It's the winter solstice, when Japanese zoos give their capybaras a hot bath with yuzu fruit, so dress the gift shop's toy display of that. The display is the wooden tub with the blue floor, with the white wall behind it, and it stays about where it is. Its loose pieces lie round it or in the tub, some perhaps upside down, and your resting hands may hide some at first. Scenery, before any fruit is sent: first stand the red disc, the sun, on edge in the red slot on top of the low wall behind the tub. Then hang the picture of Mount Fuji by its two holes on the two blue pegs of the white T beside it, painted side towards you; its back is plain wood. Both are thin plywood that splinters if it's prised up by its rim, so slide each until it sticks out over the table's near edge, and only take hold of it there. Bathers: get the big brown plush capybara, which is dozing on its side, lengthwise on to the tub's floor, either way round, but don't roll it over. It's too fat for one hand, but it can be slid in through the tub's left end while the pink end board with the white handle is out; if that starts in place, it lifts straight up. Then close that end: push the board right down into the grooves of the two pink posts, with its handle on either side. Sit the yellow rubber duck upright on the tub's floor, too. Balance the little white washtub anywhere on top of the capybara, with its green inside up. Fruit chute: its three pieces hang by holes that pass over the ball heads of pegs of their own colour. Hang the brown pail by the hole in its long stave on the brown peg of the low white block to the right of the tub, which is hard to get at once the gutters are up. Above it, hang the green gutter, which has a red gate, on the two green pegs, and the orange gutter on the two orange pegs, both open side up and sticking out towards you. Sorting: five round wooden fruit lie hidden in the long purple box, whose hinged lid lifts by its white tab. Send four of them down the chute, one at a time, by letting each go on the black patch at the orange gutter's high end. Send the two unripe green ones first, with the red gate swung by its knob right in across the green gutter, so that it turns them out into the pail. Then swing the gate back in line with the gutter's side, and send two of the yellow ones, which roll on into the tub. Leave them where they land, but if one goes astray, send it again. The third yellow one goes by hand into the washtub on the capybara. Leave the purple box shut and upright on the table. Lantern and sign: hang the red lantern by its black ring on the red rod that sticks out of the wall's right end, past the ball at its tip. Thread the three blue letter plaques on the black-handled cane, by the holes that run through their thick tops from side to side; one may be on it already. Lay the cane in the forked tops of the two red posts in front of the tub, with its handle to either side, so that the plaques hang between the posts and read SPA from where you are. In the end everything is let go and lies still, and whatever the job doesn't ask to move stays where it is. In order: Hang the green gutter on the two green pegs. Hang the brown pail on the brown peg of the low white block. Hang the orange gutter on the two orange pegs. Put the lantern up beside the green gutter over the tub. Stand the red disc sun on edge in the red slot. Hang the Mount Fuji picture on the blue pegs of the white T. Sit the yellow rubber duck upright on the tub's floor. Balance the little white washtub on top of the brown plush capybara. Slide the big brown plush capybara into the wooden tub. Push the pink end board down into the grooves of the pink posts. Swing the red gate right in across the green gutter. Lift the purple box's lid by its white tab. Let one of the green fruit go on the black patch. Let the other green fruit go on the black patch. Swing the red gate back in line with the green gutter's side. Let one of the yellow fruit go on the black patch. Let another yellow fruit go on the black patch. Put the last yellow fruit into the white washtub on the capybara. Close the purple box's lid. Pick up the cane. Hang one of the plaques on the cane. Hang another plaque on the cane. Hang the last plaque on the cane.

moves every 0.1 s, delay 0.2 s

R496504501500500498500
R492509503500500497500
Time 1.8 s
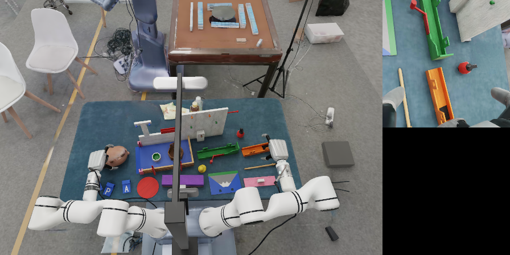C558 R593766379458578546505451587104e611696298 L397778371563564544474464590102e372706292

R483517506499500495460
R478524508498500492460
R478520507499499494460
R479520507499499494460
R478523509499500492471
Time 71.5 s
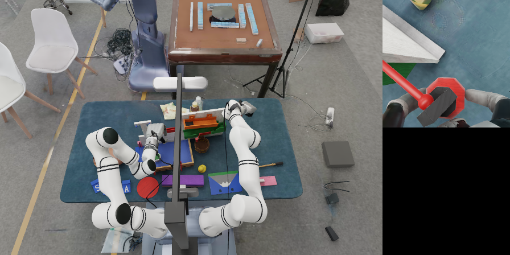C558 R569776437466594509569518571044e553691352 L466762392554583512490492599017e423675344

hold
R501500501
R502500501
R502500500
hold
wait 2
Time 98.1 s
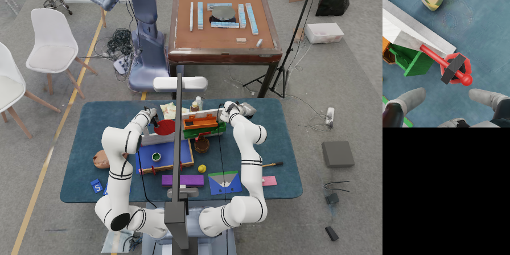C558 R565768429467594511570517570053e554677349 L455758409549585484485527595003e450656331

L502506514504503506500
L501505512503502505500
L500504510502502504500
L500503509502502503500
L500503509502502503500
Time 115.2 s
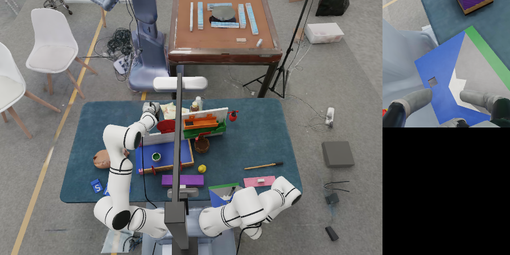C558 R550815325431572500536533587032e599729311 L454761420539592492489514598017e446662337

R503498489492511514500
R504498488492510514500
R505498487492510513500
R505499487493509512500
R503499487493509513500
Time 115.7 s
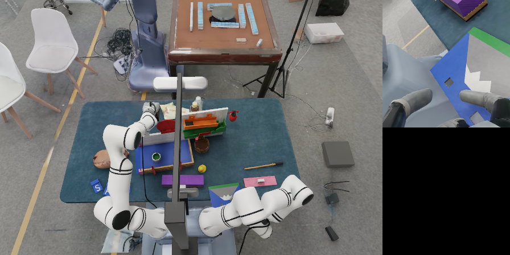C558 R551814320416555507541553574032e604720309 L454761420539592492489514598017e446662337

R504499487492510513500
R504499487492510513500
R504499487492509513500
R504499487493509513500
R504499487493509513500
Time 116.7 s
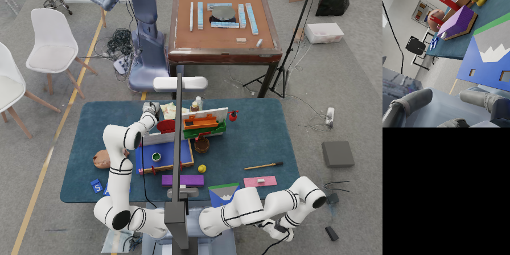C558 R555811308407511536526589538032e608712303 L454761420539592492489514598017e446662337

R501503489493508513500
R501506493493508513500
R501512501494509514500
R501516505494508514500
R500519509495507512500
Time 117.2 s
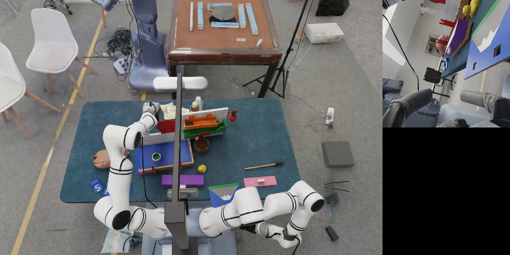C558 R556814306415496552509597522032e607718302 L454761420539592492489514598018e446662337

R499519510496505510500
R499516509497504508500
R499509505499502505500
R499507504499502503500
R499508504498502504500
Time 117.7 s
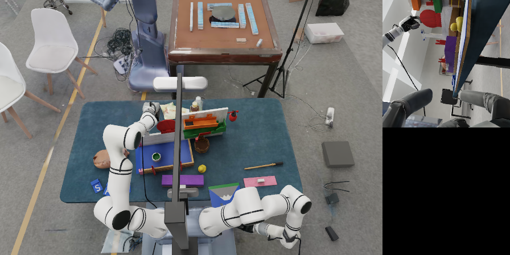C558 R557823311422487562495599514032e602729302 L454761420539592492489514598018e446662337

R499507505499502504500
R499506504500501503500
R499505503499501502500
R499505503499501502500
R499505503499502503500
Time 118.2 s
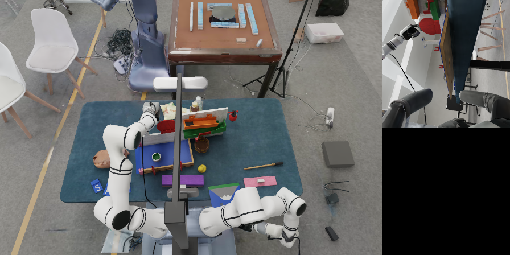C558 R557826313426485565490599512032e599734301 L454761420539592492489514598018e446662337

R499504502
hold
hold
hold
hold
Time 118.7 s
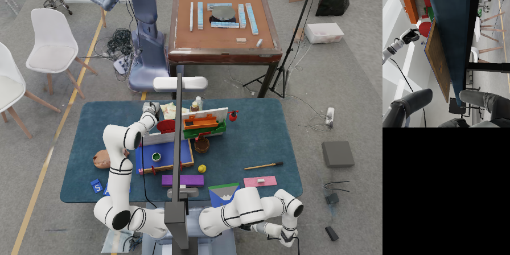C558 R557828314427484567488599511032e598736301 L454761420539592492489514598018e446662337

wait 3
R496498504
R492497508
R490496513
R491497512
R492497511
R494498508
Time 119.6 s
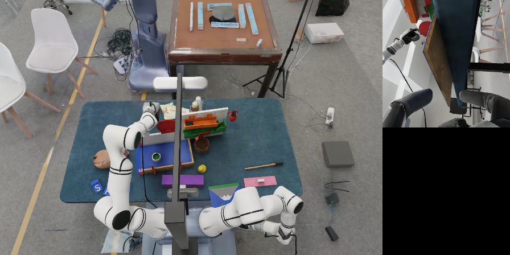C558 R553826318427483567488599511032e598735304 L454761420539592492489514598018e446662337

R497499505
R497499504
R496499505
R495499507
R496499507
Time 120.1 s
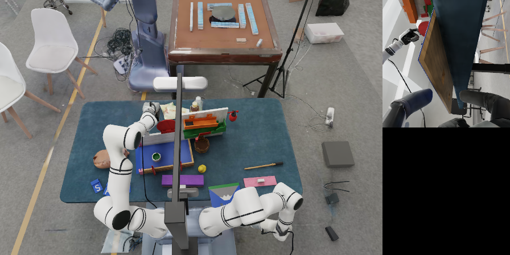C558 R550826320427484567488599511032e598734307 L454761420539592492489514598018e446662337

R496499506
R498500503501500500470
R500500501501500500470
hold
hold
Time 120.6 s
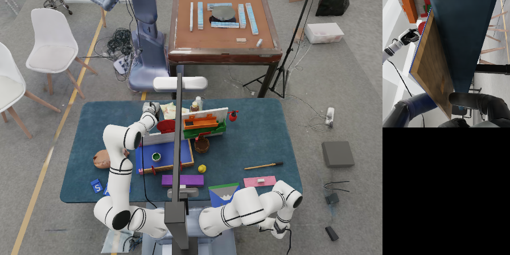C558 R549825322427483567488599511002e598733308 L454761420539592492489514598018e446662337

hold
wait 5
R500496499 L503497494499501499500
R500492497 L505494488497503498500
R499486497 L511489478495505496513
R499481497500499499500 L514486471493506495513
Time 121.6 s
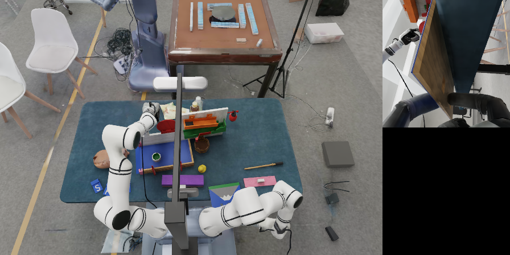C558 R549823321427483566488599512002e599731309 L456759417540591488491517598020e445659335

R499481497 L513486471493505495509
R498484500500497498500 L513488471493505495500
R495484503500495496500 L513489469493506495500
R494483507500494496500 L514489467492507494500
R496490505500497498500 L508493480495504496500
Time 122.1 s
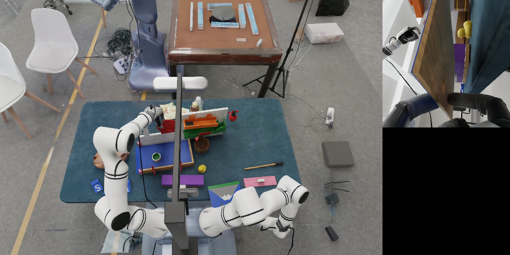C558 R547814321422485561491599512002e601722313 L462753402546584472504529595028e443652328

R494491508501495496500 L508496480495504497500
R491488510501491494500 L511496472494505496500
R489484516502490493500 L515495466492507494500
R489486515502490493500 L514498466492507494500
R489486515501491493500 L514500466492507494500
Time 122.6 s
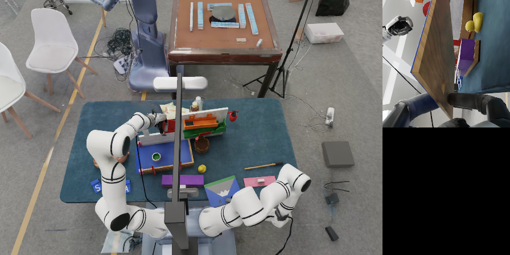C558 R543808326414491549499599515002e600711322 L468751388550576459515539591028e441647324

R489485515501490493500 L515501465492506494500
R493490509500494496500 L509501478495504497500
R491489511501493495500 L509502478495504496500
R488485514502489491500 L512503472493506495500
R489485516502491493500 L510504475493504495500
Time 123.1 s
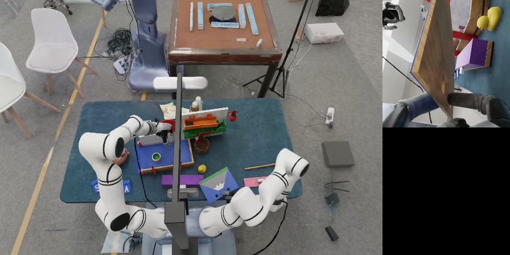C558 R539802331407500537506598517002e594699332 L473751376551569448526546585028e438646322

R488485516501490493500 L504502489497502498500
R486482517502486490500 L501500498
R482477523503484489500e465453513
R483477521503484489500e464454507
R483478519503484489500
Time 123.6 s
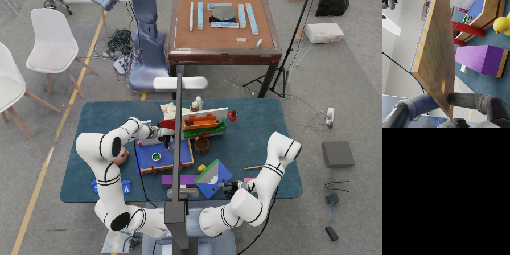C558 R531792342402515513518595526002e580679339 L476752370551563442531550581028e436646322

R483480517503484489500
R483481514503484489500
R483482513503484489500
R483484510503484489500
R484485509503484488500
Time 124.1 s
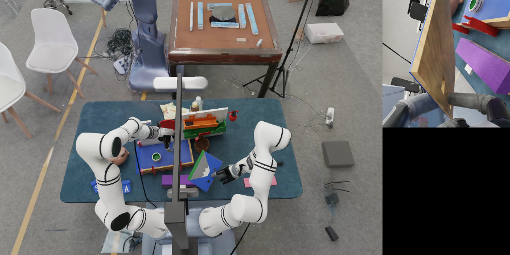C558 R522782350407534487527589538002e565662338 L476752370551563442531550581028e436646322

R484486505503484488500
R484486504504484489500
R484487502503484489500
R484488502503484489500
R483488502503485489500
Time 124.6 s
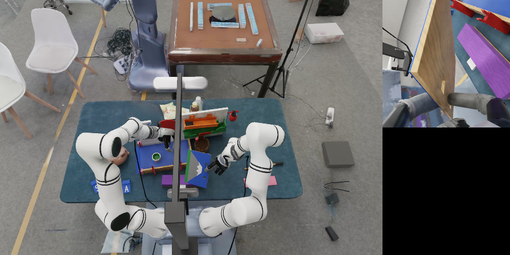C558 R515775352423553465531580551002e555655335 L476752370551563442531550581028e436646322

R484488501503485489500
R484488501503485489500
R484488501503485489500
R490493501502491493500
R492494501502493494500
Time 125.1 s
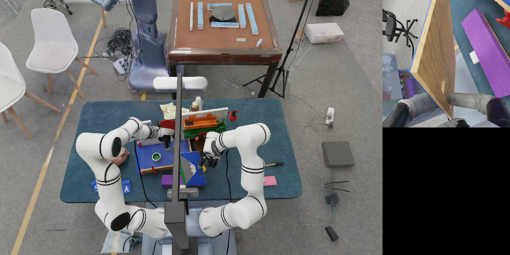C558 R507769353445567451530571564002e545653333 L476752370551563442531550581028e436646322

R494494500502492493500
R489493501502491494500
R493495500501494495500
R494496500501495496500
R495496500501495496500
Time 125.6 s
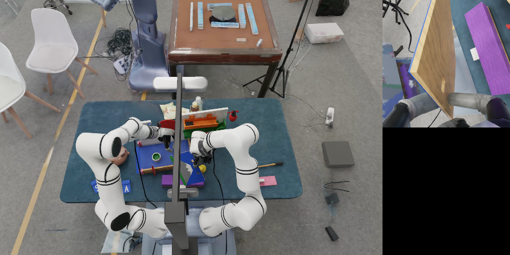C558 R503767353458574447528566570002e537653332 L476752370551563442531550581028e436646322

R494496500501494496500
R494496500501494495500
R496497499500497497500
hold
hold
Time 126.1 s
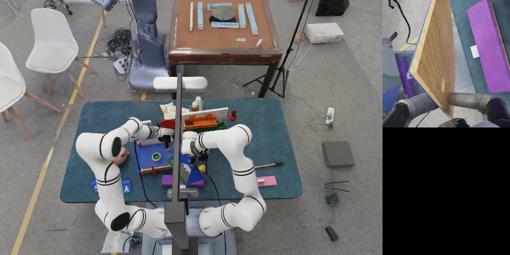C558 R500765353467576444526564573002e533653332 L476752370551563442531550581028e436646322

hold
hold
L501502498
L502505496500499500500
L506510491500497500500
L507512489500496499500
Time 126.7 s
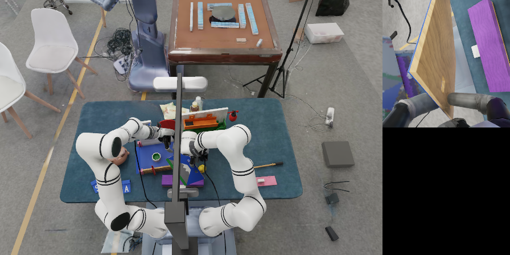C558 R501765353467576444526564572002e533653332 L477754369551563442530550581028e435646322

L506508491
L504506494
L505507495
L505507494
L504505495499498500500
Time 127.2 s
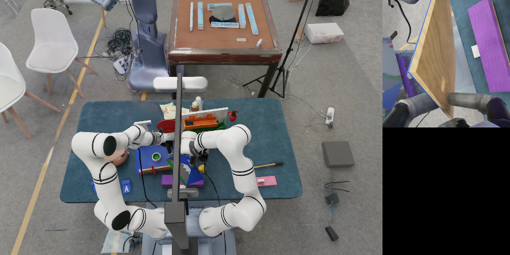C558 R501765353467576444526564572002e533653332 L479758365553563443529549582028e431647324

L502503497
L502503497
L503504496
L503505496
L502505496
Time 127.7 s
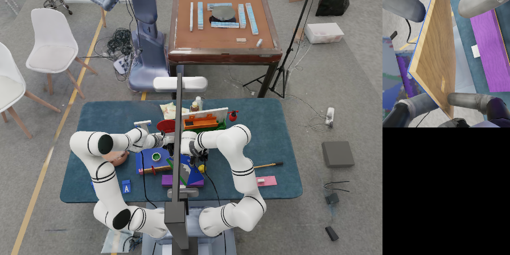C558 R501765353467576444526564572002e533653332 L481760363554563444527550582028e428649326

L501503497500500500469
L500501499500500500469
L500501500500500500491
hold
hold
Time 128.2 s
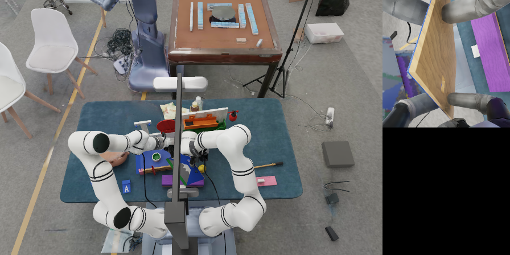C558 R501765353467576444526564572002e533653332 L482761362554563444528550582003e425651327

hold
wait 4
R500500500501500500521
R500500500501500500521
R500500500500500500512
R501500501500500500505
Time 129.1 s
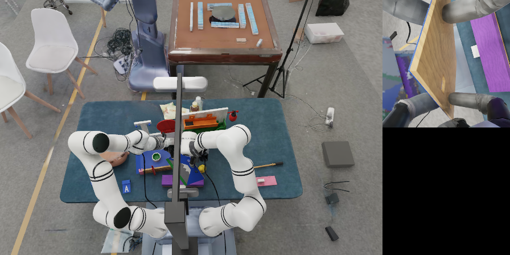C558 R500765353467577445526564573012e533653331 L482761362554563444527550582003e425651327

hold
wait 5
R501497502
R503494505
R507485511
R508479515
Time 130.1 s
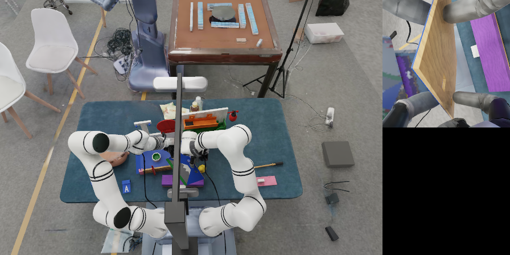C558 R501764354467577445526563573013e535652331 L482761362554563444528550582003e424651327

R508477517 L497499501500499499500
R508479514 L495499502501499498500
R505488508 L487498504501498495500
R501496502 L481496506501496493500
L472494510502494490500
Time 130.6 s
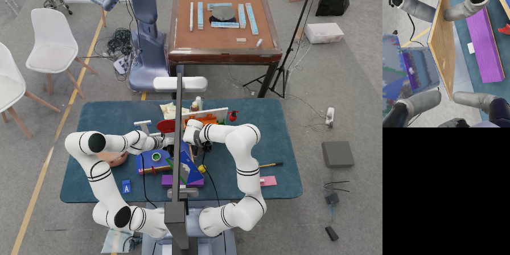C558 R505754361467577445526563573013e540651331 L479760363558561445529548583003e415655326

L468493512503494488500
L476495509502495491500
L477494509502495491500
L473493510503495488500
L470495512503493490500
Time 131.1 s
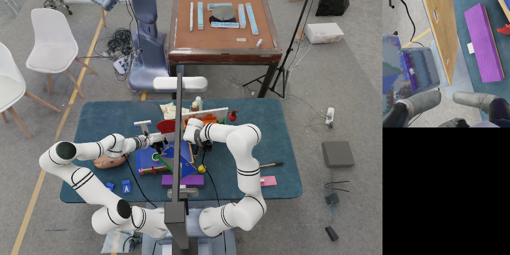C558 R505754361467577445526563573013e540651331 L466757368572551453529539587003e394664318

L472494511502494489500
L472492510503494487500
L472495511502494489500
L473494510502494489500
L471493511503494487500
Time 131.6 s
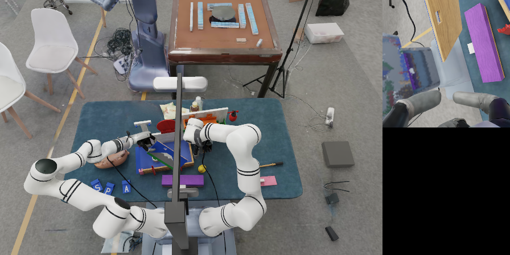C558 R505754361467577445526564573013e540651331 L452755373584540463526530592003e382672309

L472496511502494489500
L473498512503494489500
L471500514504493488500
L476503512502493491500
L479506514503493492500
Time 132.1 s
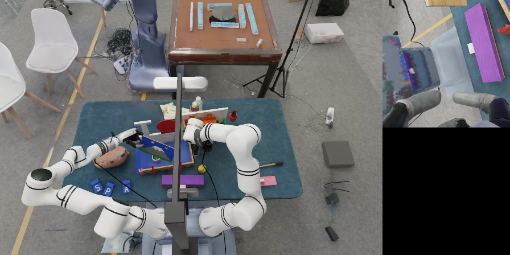C558 R505754361467577445526564573013e540651331 L438753379594524474522519596003e377682304

L477508518504491490500
L480509515503492493500
L485512516503492494500
L485514521505491492500
L485516518504491493500
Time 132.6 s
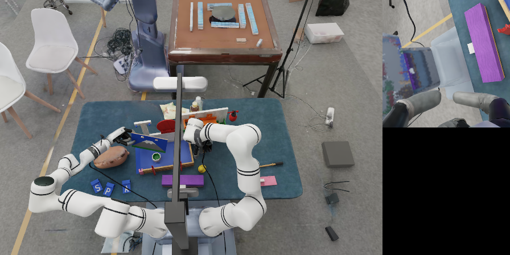C558 R505754361467577445526564573014e540651331 L428757386598513487511511599003e374695303

L488518518504491495500
L490518519504491495500
L490519518503491495500
L493514513502493497500
L495511511502495498500
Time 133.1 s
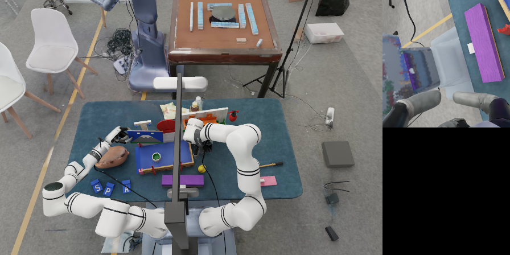C558 R505754361467577445526564573014e540651331 L421767396600505505495504600003e375712303

L496509510502495498500
L497508509502496498500
L498506507501497498500
L498506506501497499500
L500504506501498498500
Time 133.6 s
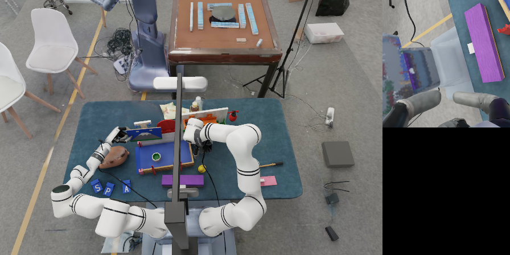C558 R505754361467577445526564573014e540651331 L418772400599502512488501599003e378720304

L499504506501498498500
L499505505501498499500
L500503504
L501501503
L502499501
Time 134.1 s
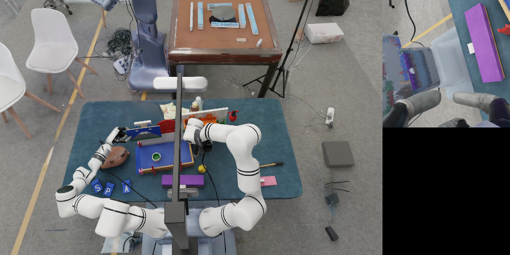C558 R505754361467577445526564573014e540651331 L417774402599501515485500599003e379723304

L502499500
hold
hold
hold
L500500502
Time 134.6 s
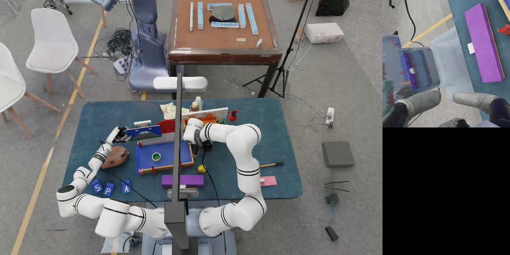C558 R505754361467577445526564573014e540651331 L418774403599500515485500599003e380724305

L500500503
L500500505500501499500
L500501506500501498500
L500501504
L501502504
L500501506500501499500
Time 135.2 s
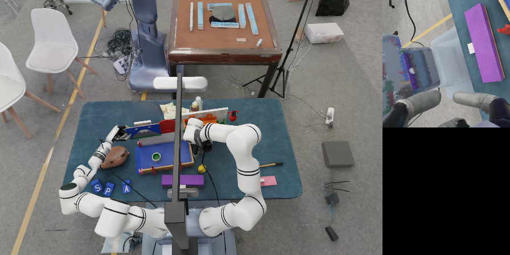C558 R505754361467577445526564573014e540651331 L417774405599498515485500599003e381724308

L501501504
L501501504
L500501505
L500501506
L500500507
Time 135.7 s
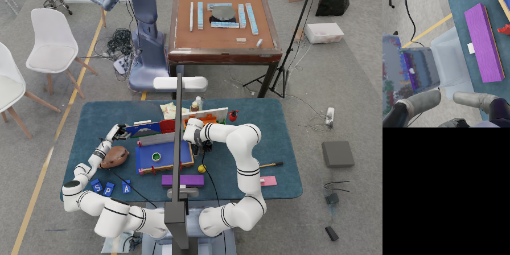C558 R505754361467577445526564573014e540651331 L417774408599497514486501599003e383725311

L501500506
L501501505
L501501502
hold
hold
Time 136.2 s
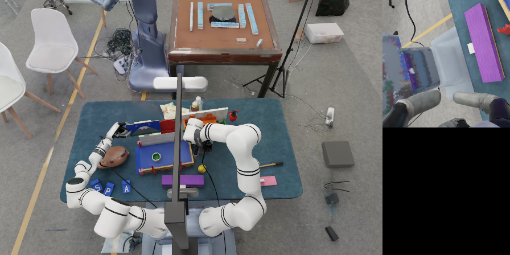C558 R505754361467577445526564573014e540651331 L417774410599497514486500599003e385726313

hold
L499502501
L499503501
L500504500
L500505500
L500503500499500500523
